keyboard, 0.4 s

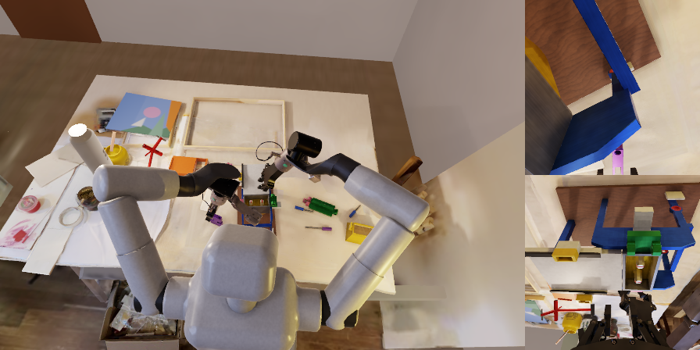R 22 919 604, -45 89 6, -2 6 -100, 21. L -155 1063 567, -23 96 13, -43 2 -90, 34. Camera 1152, 2 82 57, 100 -3 0

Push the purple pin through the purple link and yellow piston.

L> a5 f16 w2 x10
